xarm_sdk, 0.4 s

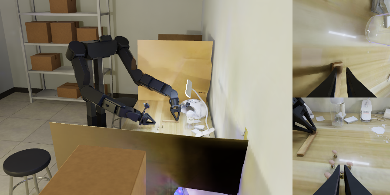R 648 -17 47, 62 68 -40, 74 -67 0, 7. L 675 176 23, 45 -22 -86, 66 -57 49, 17. Camera 1806 -1099 797, -71 62 -34, 66 75 0
right.set_servo_cartesian([648.0, -17.4, 46.8, -179.6, -66.4, 47.3])
right.set_gripper_position(62)
left.set_servo_cartesian([674.9, 175.8, 23.5, 150.5, -6.6, 53.2])
left.set_gripper_position(140)

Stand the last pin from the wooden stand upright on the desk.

right.set_servo_cartesian([654.7, -30.6, 19.1, -178.8, -65.5, 45.5])
right.set_gripper_position(0)
left.set_servo_cartesian([673.3, 175.2, 21.5, 150.8, -6.0, 53.3])
left.set_gripper_position(135)
